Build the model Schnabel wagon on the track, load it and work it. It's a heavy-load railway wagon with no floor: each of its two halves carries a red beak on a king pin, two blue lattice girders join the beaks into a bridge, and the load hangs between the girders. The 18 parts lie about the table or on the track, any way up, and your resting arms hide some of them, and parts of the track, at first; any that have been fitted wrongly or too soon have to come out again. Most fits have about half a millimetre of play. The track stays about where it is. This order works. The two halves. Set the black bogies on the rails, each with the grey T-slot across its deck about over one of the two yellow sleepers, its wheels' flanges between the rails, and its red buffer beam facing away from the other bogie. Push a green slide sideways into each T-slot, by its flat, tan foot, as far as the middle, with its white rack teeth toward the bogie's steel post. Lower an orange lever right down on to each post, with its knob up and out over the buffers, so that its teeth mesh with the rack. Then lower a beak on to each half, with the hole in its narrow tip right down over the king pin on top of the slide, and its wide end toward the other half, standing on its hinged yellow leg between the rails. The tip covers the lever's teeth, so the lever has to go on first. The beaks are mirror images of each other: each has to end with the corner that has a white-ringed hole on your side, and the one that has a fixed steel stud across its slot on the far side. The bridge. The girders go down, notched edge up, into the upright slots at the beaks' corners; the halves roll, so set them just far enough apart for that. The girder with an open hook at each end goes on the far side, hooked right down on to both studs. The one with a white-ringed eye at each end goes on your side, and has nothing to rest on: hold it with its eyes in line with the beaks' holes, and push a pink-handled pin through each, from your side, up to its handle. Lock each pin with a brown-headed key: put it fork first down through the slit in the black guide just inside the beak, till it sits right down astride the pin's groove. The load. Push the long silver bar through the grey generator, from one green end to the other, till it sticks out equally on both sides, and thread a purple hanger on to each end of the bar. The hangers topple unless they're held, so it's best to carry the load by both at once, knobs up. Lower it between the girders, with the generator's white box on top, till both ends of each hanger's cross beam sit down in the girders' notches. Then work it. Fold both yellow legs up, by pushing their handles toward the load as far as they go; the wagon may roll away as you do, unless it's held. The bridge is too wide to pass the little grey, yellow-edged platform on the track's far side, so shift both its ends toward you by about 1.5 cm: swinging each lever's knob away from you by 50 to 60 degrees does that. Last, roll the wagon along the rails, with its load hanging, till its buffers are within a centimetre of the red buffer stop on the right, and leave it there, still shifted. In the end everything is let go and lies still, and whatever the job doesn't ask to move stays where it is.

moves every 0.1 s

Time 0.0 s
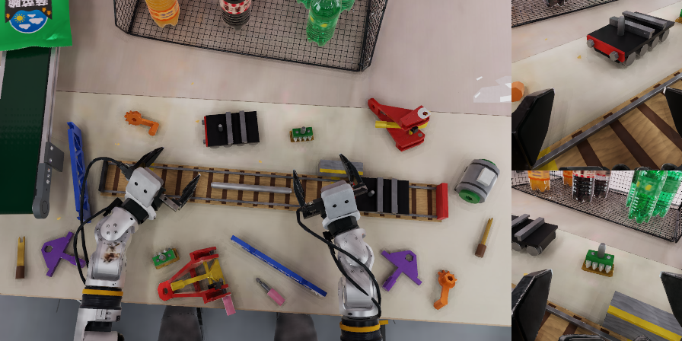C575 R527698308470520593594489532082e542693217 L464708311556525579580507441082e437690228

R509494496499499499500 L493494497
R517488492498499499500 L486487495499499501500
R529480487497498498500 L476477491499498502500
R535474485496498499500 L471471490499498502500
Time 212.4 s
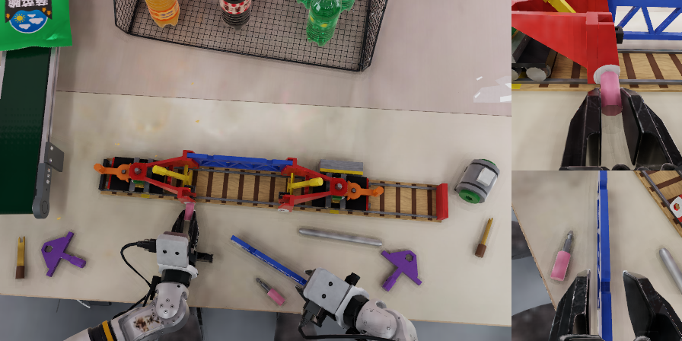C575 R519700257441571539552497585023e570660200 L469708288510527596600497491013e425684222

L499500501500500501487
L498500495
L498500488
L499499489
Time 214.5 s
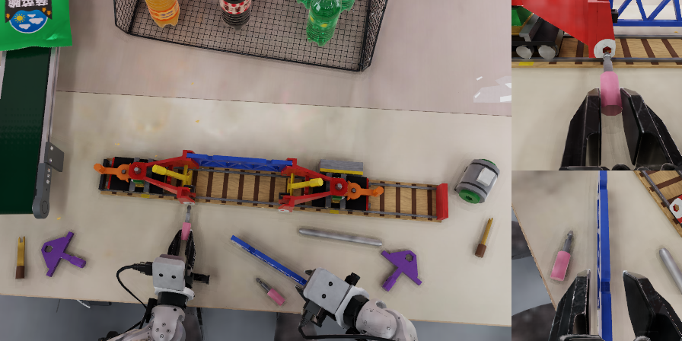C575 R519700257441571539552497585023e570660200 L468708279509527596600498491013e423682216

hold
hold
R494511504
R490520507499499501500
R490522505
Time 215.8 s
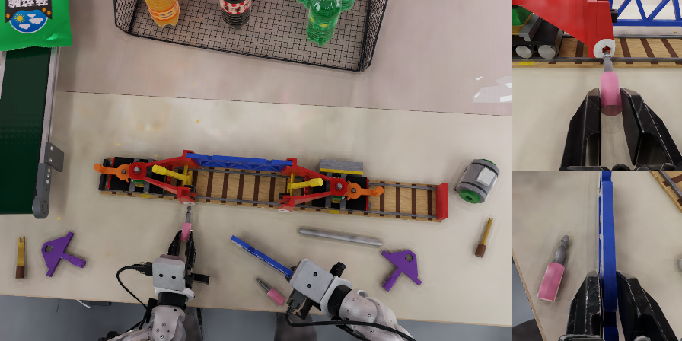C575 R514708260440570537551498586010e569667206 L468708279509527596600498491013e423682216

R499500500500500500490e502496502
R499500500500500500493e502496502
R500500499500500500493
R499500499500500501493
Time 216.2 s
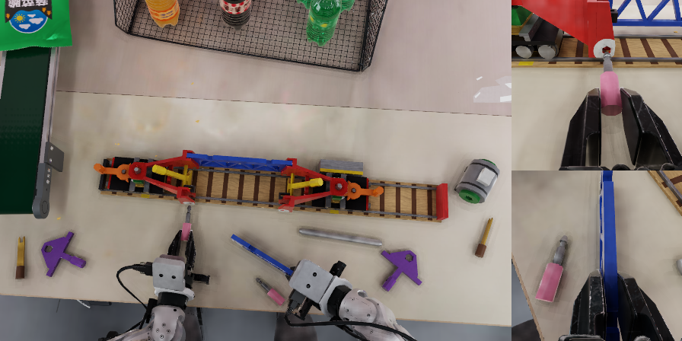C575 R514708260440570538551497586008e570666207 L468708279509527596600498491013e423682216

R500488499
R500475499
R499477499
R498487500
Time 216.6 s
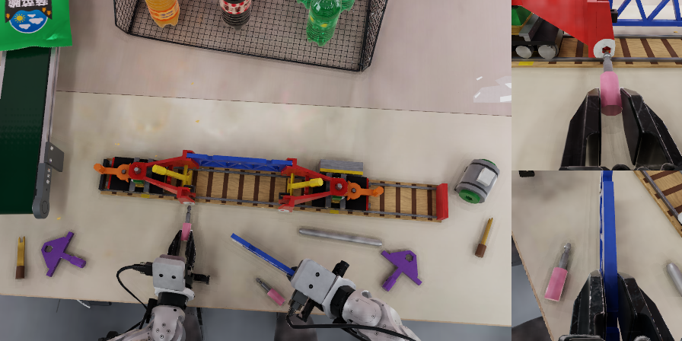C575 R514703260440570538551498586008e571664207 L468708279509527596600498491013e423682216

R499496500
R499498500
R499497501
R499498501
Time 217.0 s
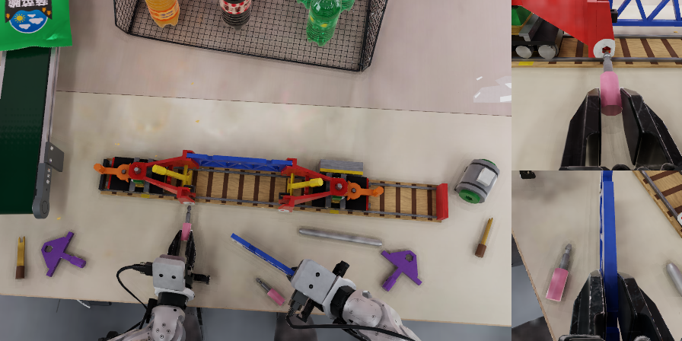C575 R514702260440570538552498586008e571664207 L468708279509527596600498491013e423682216

hold
hold
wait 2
R500493507500499500493
R499486513501498501493
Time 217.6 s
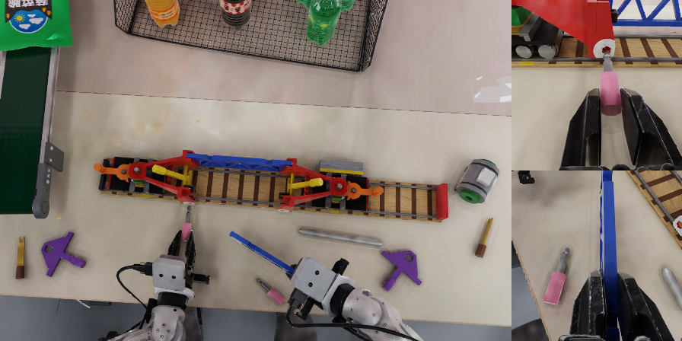C575 R514700262439569539551496586008e571664209 L468708279509527596600498491013e423682216

R498478521501496502493
R499475526500495502493
R495469533500493502493
R491466536498491503493
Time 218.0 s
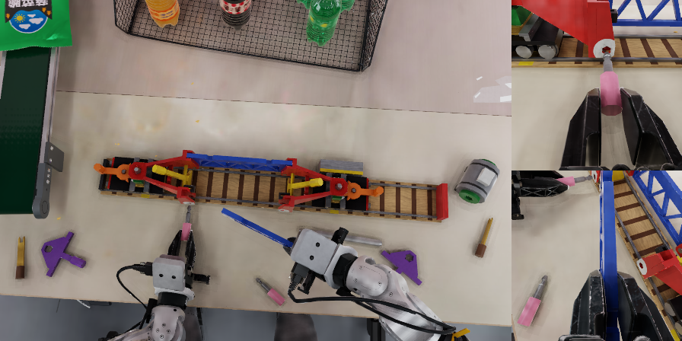C575 R511688273434566536542493590008e571662222 L468708279509527596600498491013e423682216

R483471537496487502493
R479477538494484500493
R476496533492483497493
R477510531493484494493
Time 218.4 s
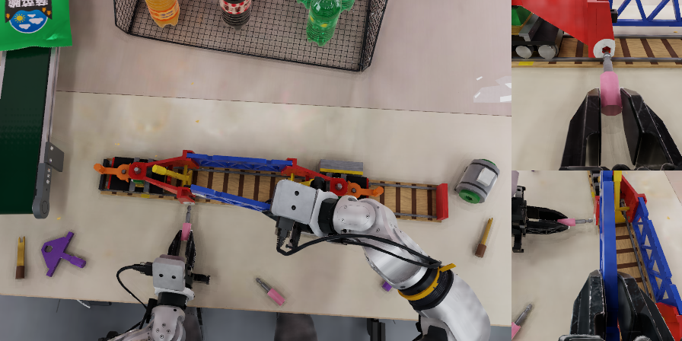C575 R501679285426565517521498598008e565659243 L468708279509527596600498491013e423682216

R482522523495487493493
R487524519498490492493
R494520514500494494493
R495513512501495496493
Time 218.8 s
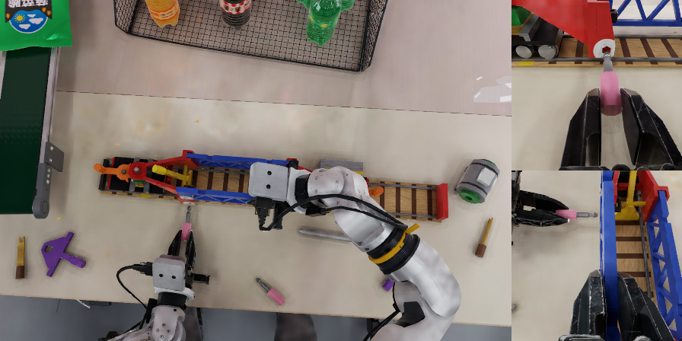C575 R496688289430571504508502600008e558660252 L468708279509527596600498491013e423682216

R498504509502498498493
R499499507
R500496506
R500495506
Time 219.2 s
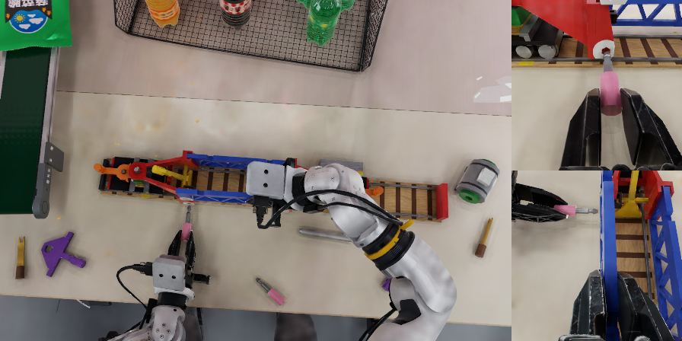C575 R496689290430572503506502600008e557660252 L468708279509527596600498491013e423682216

R500495506
R500495506
R500496504
R500497502
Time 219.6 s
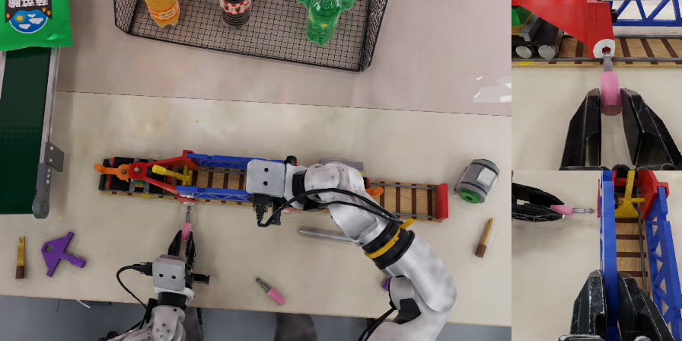C575 R496689291431572504506501600008e557660253 L468708279509527596600498491013e423682216

R499497502
R499498501
hold
hold
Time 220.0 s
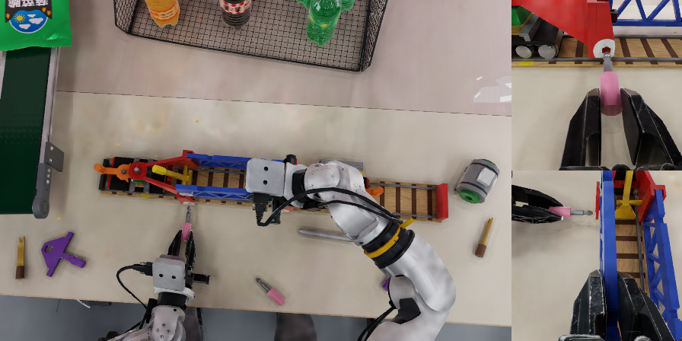C575 R496688291431572505507500600008e556660253 L468708279509527596600498491013e423682216

hold
R500502500
R500503500
R500505500
R500506499
R501507499499500500493
R500508499
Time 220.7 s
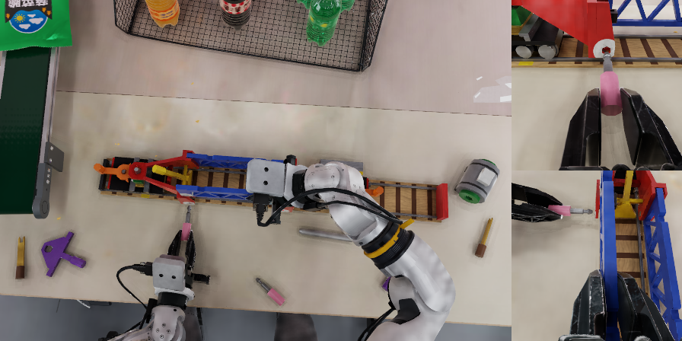C575 R496689291431572504506500600008e556660253 L468708279509527596600498491013e423682216

R500508499498501500493
R500508498
R501509499
R500510499
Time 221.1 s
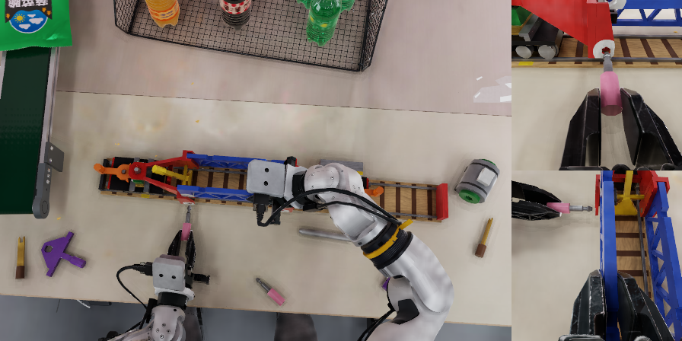C575 R496691291430572504507501600008e556661252 L468708279509527596600498491013e423682216

R500510499
R500507499
R500504499
R500503498
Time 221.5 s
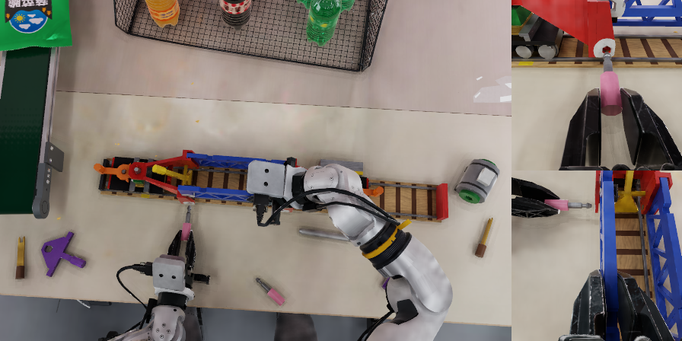C575 R496693291430572504508501600008e556662252 L468708279509527596600498491013e423682216

R500503498
R500503498
R500502498
hold
hold
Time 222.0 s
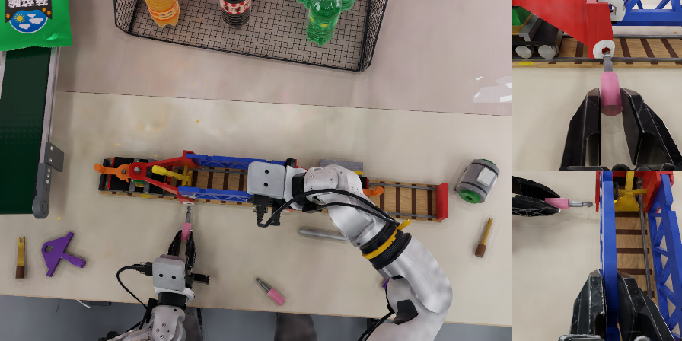C575 R496693291431572504508502600008e556662252 L468708279509527596600498491013e423682216

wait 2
R499503500
R499505500
R499507500
R500508500501501500493
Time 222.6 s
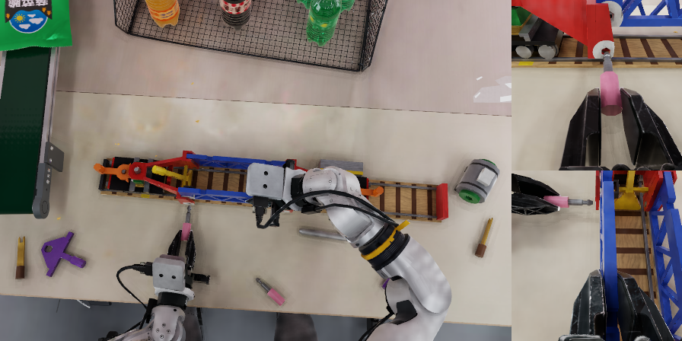C575 R496695291431572504508501600008e556663252 L468708279509527596600498491013e423682216

R500508501
R500508501
R500507501
R500507501
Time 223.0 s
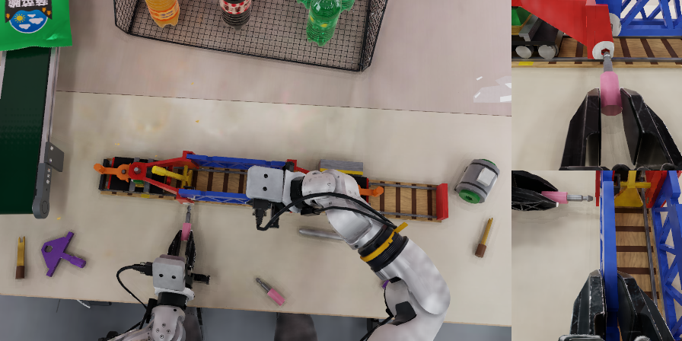C575 R496697291430572505508500600008e556664251 L468708279509527596600498491013e423682216

R501508500
R501510500
R501511500
R500508501
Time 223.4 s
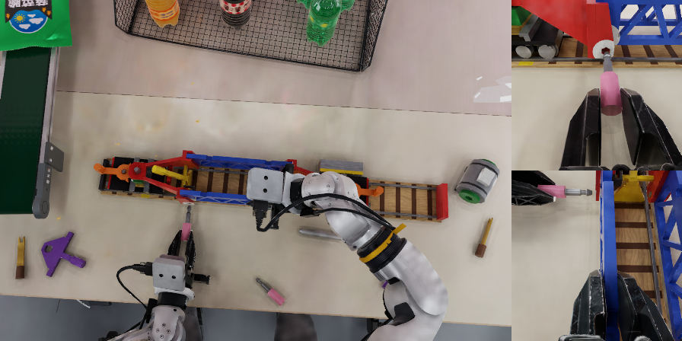C575 R496700291430572505508500600008e556665250 L468708279509527596600498491013e423682216

R500507501
R500508501
R500506500
R500504500
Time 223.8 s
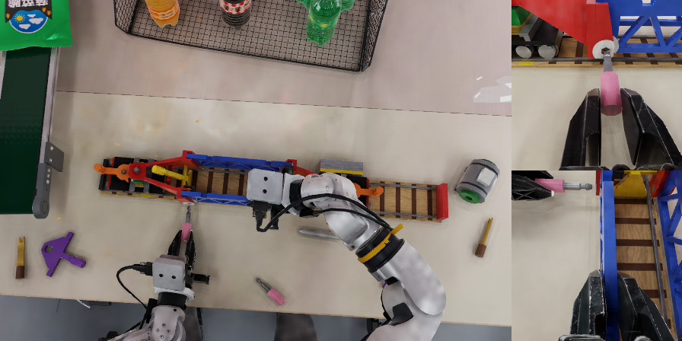C575 R496702291430572505508500600008e556666250 L468708279509527596600498491013e423682216

hold
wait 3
R499502500
hold
hold
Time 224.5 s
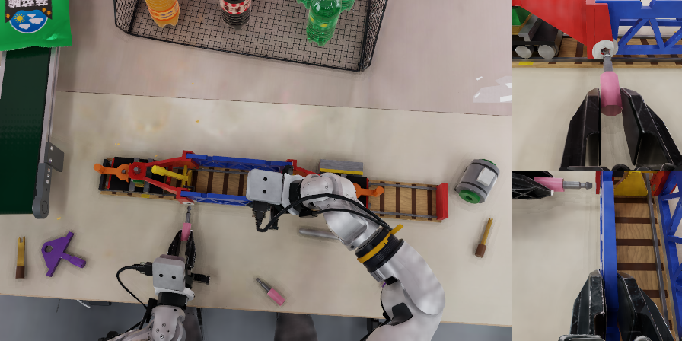C575 R496702291431572505508501600008e555667250 L468708279509527596600498491013e423682216

hold
hold
hold
L500499500
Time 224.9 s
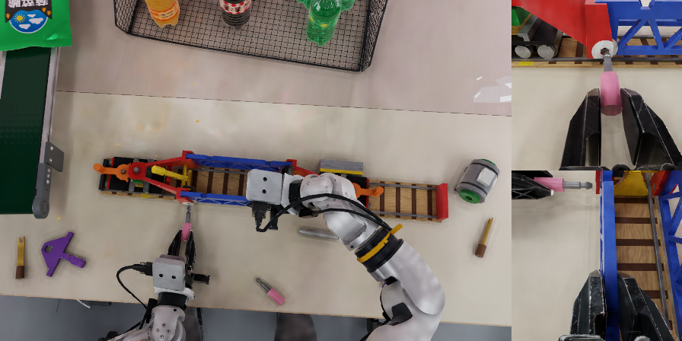C575 R495702291431572505508501600008e555667250 L468708279509527596600498491013e423682216

L499499500499499502490
L499499501499499503490
L499499501498499503490
hold
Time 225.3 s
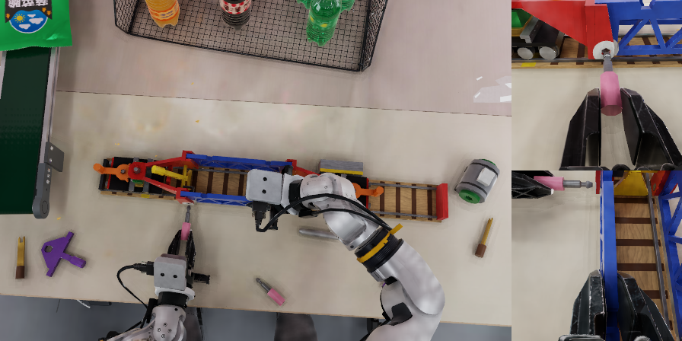C575 R495702291431572505508501600008e555667250 L468708279508529596600501491013e423682216

hold
hold
hold
hold
L500500502
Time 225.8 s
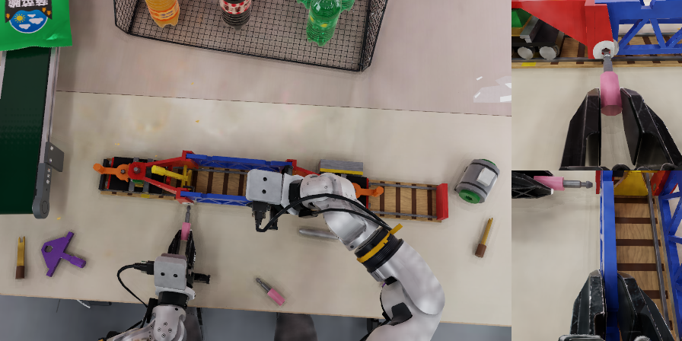C575 R495702291431572505508501600008e555667250 L468708279508529595600501492013e423682217

L500500504
L500500505
L500501505
L500501505
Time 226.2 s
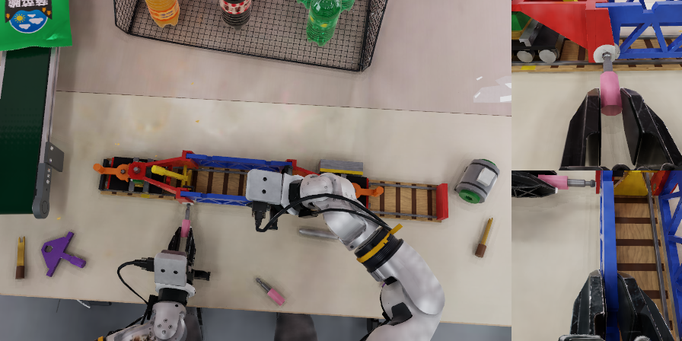C575 R495702291431572505508501600008e555667250 L468708280507530595600501492013e423682218

L500501505
L500500507
L500500508
L500500508
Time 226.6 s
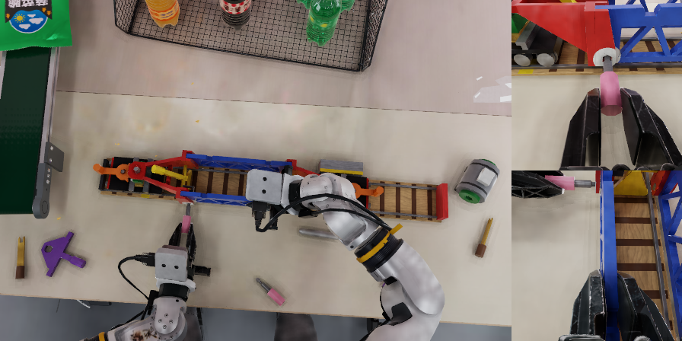C575 R495702291431572505508501600008e555667250 L468708282508530595600501492013e424683219

L500500508
L500499509
L500499508
L500499508
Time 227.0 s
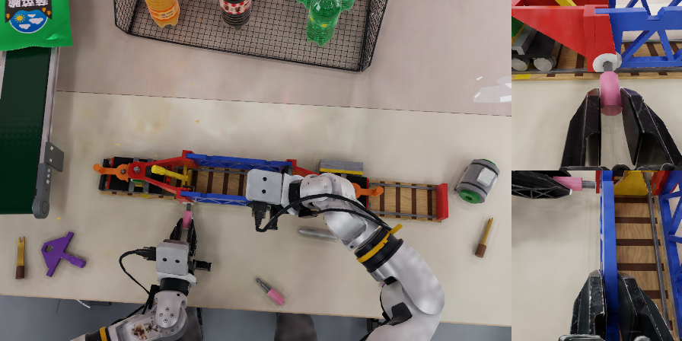C575 R495702291431572505508501600008e555667250 L468708284507530595600501492013e424683220

L500499509
L500499509
L500499509
L500500500500500500490
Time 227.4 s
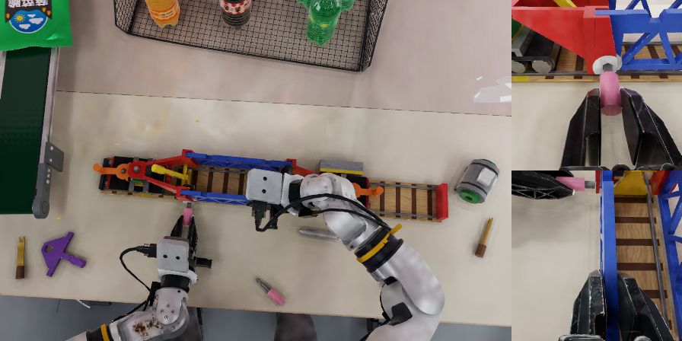C575 R495702291431572506509500600008e555667250 L468708286507530595600500492013e424683221

L500500500
hold
hold
L500499502
L499498504502501501490
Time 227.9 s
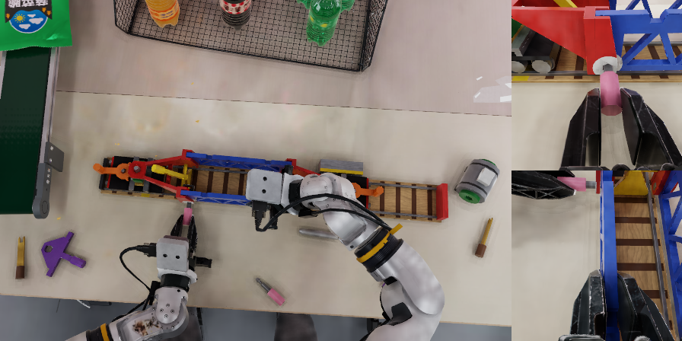C575 R495702291431572506509500600008e555667250 L468708286508531595600500492013e424683221

L500499505
L500500505
L501500504
L502500504
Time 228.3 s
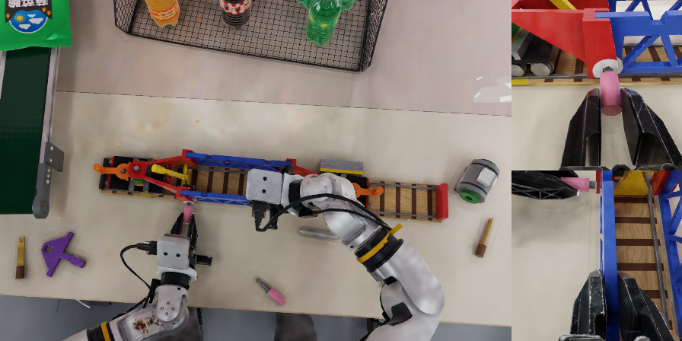C575 R495702291431572506509500600008e555667250 L469709287508530595600501492013e425683222

L502499503
L502497503
L501497503
L500496503
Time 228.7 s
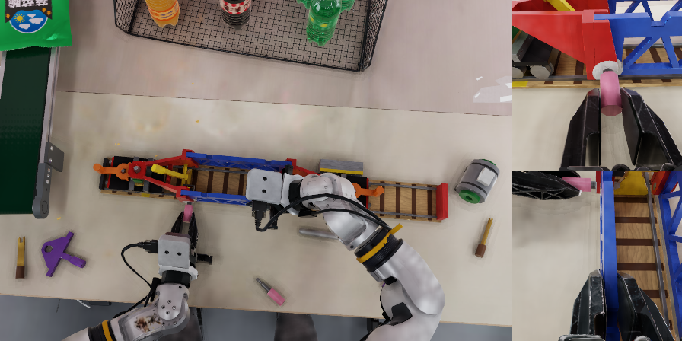C575 R496702291431572506509500600008e555667250 L469708287507530595600502492013e425683222

L500497504
L499498505
L500498505
L501498505
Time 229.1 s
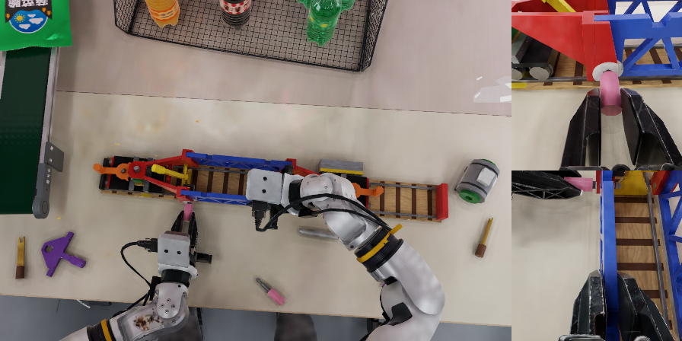C575 R496702291431572506509500600008e555667250 L469708287508530595600502491013e425683223

L501499504
L501498503
L500498503
L501498503
L501498503
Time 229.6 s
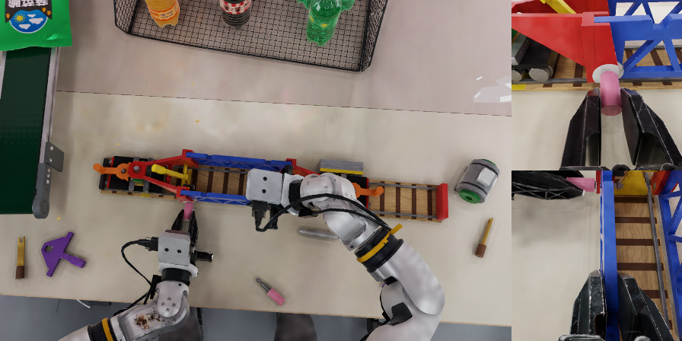C575 R496702291431572506509500600008e555667250 L469708288508530595600502492013e425683223

L500498502
L500498501
hold
L500499501501500500514
L500499501501500500512
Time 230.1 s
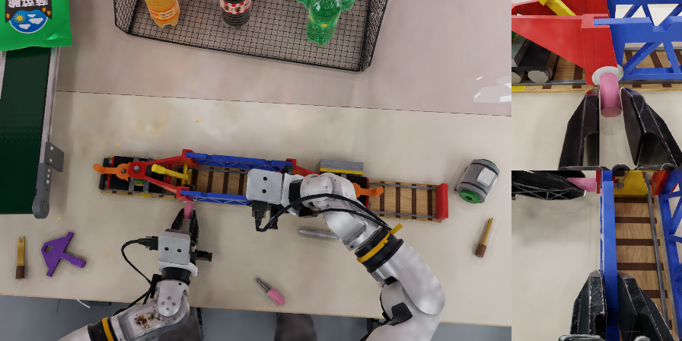C575 R496702291431572506509500600008e555667250 L469708289508529595600501491019e425683223

L500499501501500500509
L499503499
L499503499
L500502498
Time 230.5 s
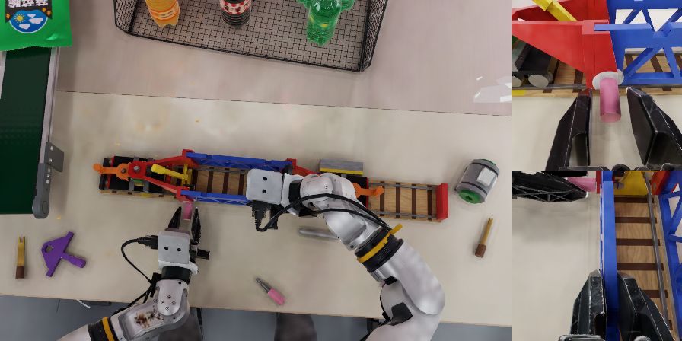C575 R496702291431572506508500600008e555667250 L469708289508528596600501491024e425683223

L500499492
L499497486
L500494485
L501495490
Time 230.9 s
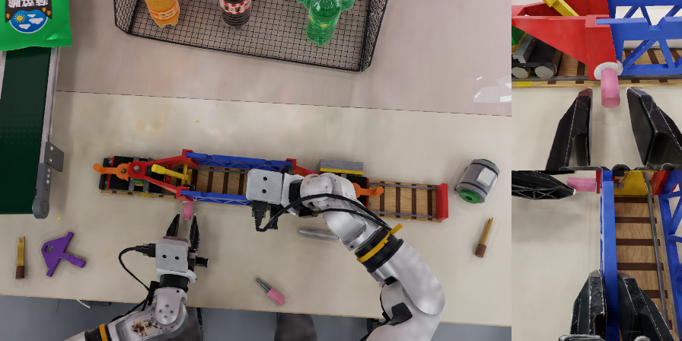C575 R496702291431572506508500600008e555667250 L468707286508529595600501492024e424683221

L501495492
L500496492
L500496491
L501496491
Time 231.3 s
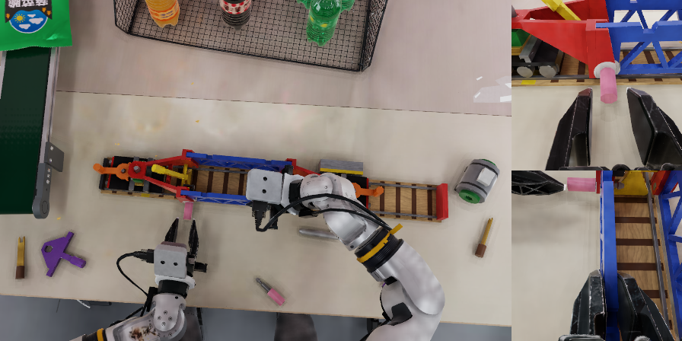C575 R496702291431572506508500600008e555667250 L468705283508528596600501492024e423682220

L501496491
L501496491
L501498494
L500500496
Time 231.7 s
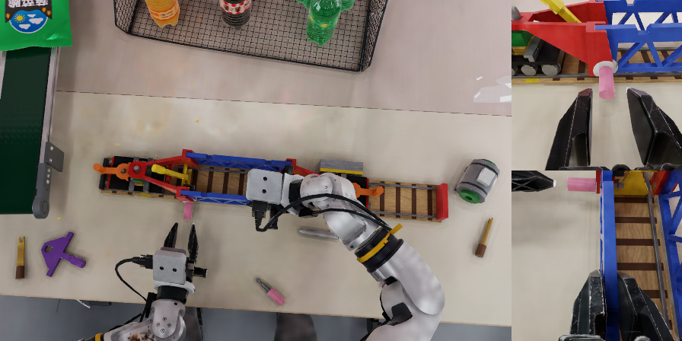C575 R496702291431572506508500600008e555667250 L468704281508528596600501492024e422681219

L500501498
L500501498
L501500498
L501500498
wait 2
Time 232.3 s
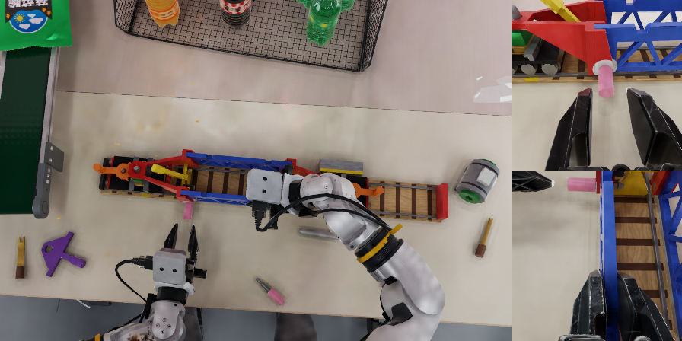C575 R496702291431572506508500600008e555667250 L468704281508528596600501491024e422681219

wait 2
L501494501498505501500
L502488503497510503500
L504481506495517504500
L506476507494521504500
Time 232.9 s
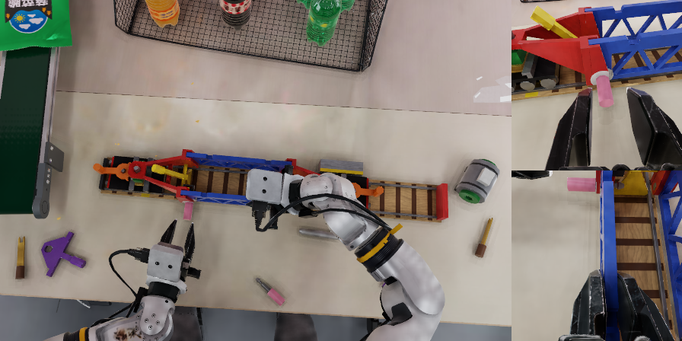C575 R496702291431572506508500600008e555667250 L468701281517531593598506481024e418676222

L506473508493526505500
L507472508492529505500
L507474509491530506500
L506476510491530506500
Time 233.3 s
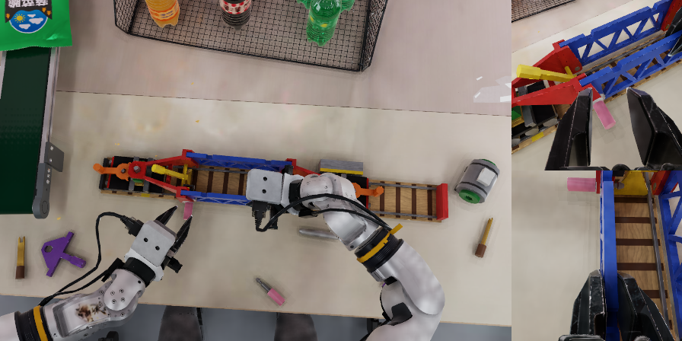C575 R496702291431572506508500600008e555667250 L470691284544542580584513448024e410655228

L505481510490530506500
L502485512491530506500
L500491513491530507500
L499495514492529508500
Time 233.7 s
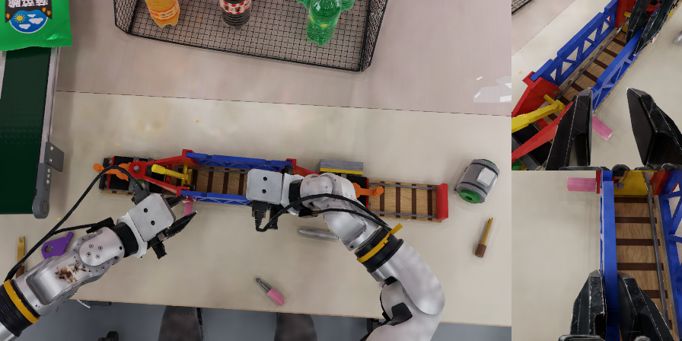C575 R496702291431572506508500600008e555667250 L473686286567553551555510417024e411646232

L499501515493529509500
L498507515493528510500
L497513514493525510500
L497514514494522509500
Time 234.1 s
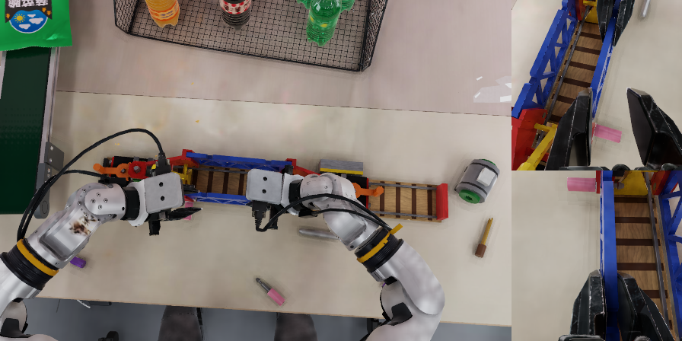C575 R496702291431572506508500600008e555667250 L476690289575565514514504401024e416652244

L499513513496518506500
L500511512497515505500
L499506511499510503500
L500502511500507502500
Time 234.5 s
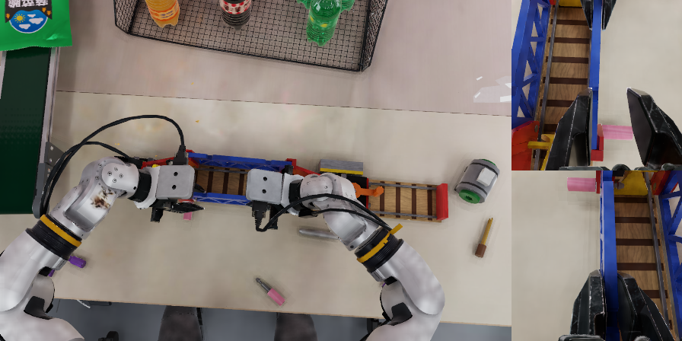C575 R496702291431572506508500600008e555667250 L477696290571570495495498400024e422656252

L499497510502503500500
L500493509
L500490508503499498500
L500490508502499498500
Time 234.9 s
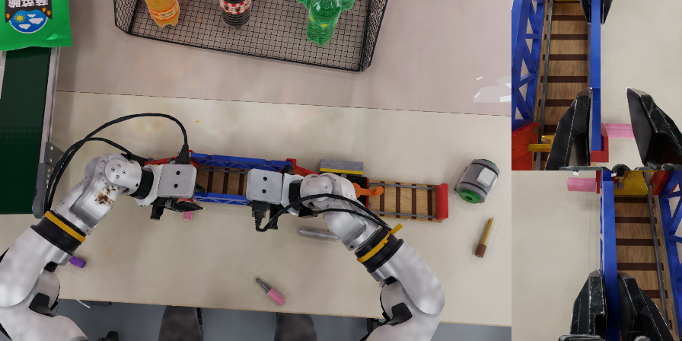C575 R496702291431572506508500600008e555667250 L477697290570571493492498400024e423656253

L501490508502499498500
L501490509503498498500
L502491506502499498500
L501494505
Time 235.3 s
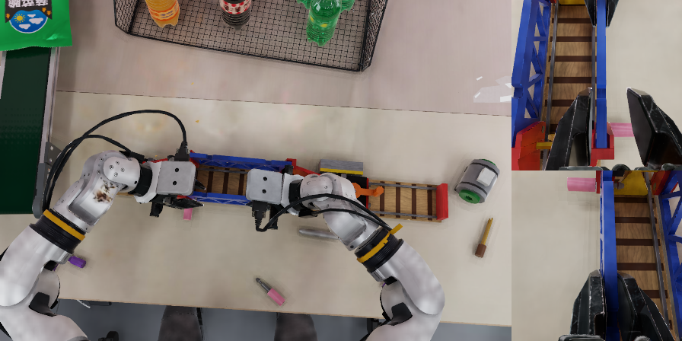C575 R496702291431572506508500600008e555667250 L477696291570571494492499400024e423656253

L500496503
L500498501
L501498500
hold
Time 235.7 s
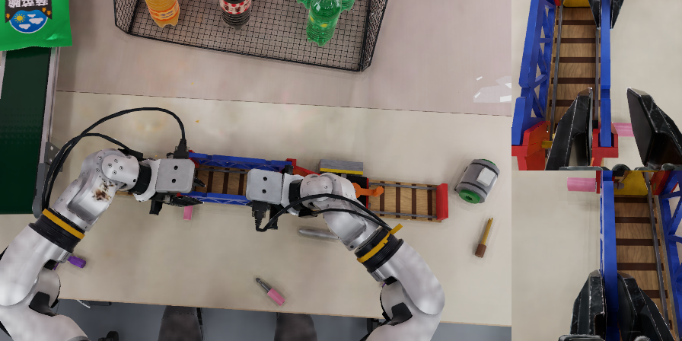C575 R496702291431572506508500600008e555667250 L477695292571570495493500400024e424656253

hold
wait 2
L506505500
L510509501
L511512501499500501500
